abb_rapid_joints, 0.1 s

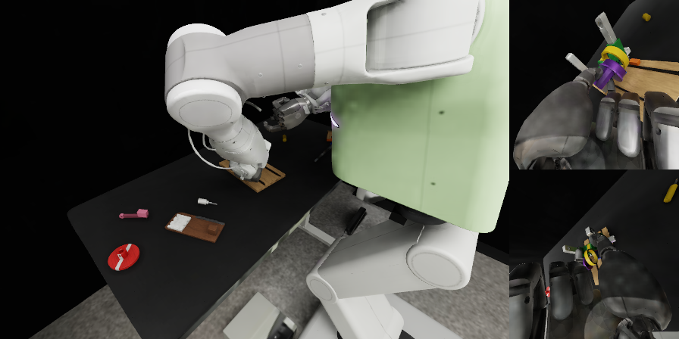R joints 30 -41 39 119 120 -4 30, 421 -50 212, 95 -3 -32, -1 -100 8, 29, tips -46 -77 197, -44 -113 198, -24 -79 96, -4 -83 91, 16 -88 80. L joints 91 -40 -44 95 65 -9 12, 429 71 106, 55 -83 -9, -17 -1 -98, 18, tips -42 81 194, -42 107 195, -25 76 99, -5 79 94, 14 82 85. Camera -67 610 564, 53 -62 -57, -76 -65 0
T_ROB_R: MoveAbsJ [29.7,-41.2,38.9,118.5,120.0,-4.3,29.7], vmax, fine, tool0;
T_ROB_R: g_MoveTo 28.6;
T_ROB_R: Set_thumb [-45.9,-77.3,197.0];
T_ROB_R: Set_index [-43.7,-113.5,197.6];
T_ROB_R: Set_middle [-23.9,-78.6,96.1];
T_ROB_R: Set_ring [-4.3,-82.7,90.7];
T_ROB_R: Set_little [16.3,-88.3,79.6];
T_ROB_L: MoveAbsJ [91.1,-39.6,-43.8,95.4,64.9,-9.4,12.4], vmax, fine, tool0;
T_ROB_L: g_MoveTo 17.8;
T_ROB_L: Set_thumb [-41.6,80.9,194.4];
T_ROB_L: Set_index [-42.0,107.2,194.7];
T_ROB_L: Set_middle [-24.8,76.3,99.4];
T_ROB_L: Set_ring [-4.7,78.7,94.2];
T_ROB_L: Set_little [14.1,82.2,84.5];

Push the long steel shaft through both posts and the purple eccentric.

T_ROB_R: g_MoveTo 30.2;
T_ROB_R: Set_thumb [-45.5,-77.9,196.8];
T_ROB_R: Set_index [-43.5,-113.0,197.5];
T_ROB_L: MoveAbsJ [95.5,-35.4,-49.1,94.3,71.7,-6.9,12.6], vmax, fine, tool0;
T_ROB_L: g_MoveTo 0.0;
T_ROB_L: Set_thumb [-42.0,80.1,194.8];
T_ROB_L: Set_index [-42.2,107.8,195.0];
T_ROB_L: Set_ring [-4.8,78.8,94.1];
